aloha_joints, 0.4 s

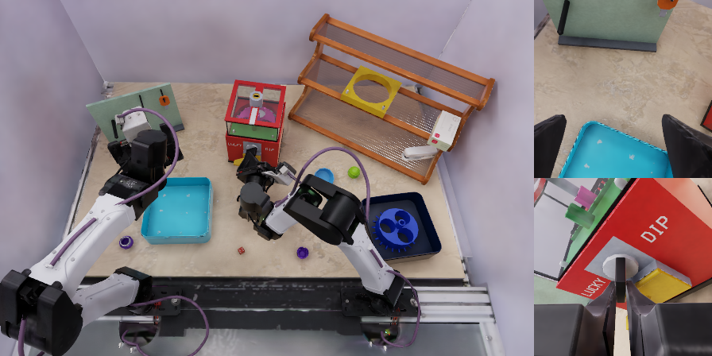R joints 57 131 59 75 66 51, 392 33 103, 99 -15 1, -8 -59 -80, 9. L joints -20 63 46 -15 -38 -24, 334 285 215, 84 35 -42, 41 -91 7, 90. Camera -155 3 963, 48 -2 -88, 0 -100 2
[-0.344, 1.091, 0.806, -0.254, -0.660, -0.424, 1.00, 0.991, 2.283, 1.032, 1.302, 1.143, 0.889, 0.10]

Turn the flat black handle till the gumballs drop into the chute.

[-0.344, 1.091, 0.806, -0.254, -0.660, -0.424, 1.00, 1.023, 2.291, 1.174, 1.148, 1.182, -0.139, 0.00]
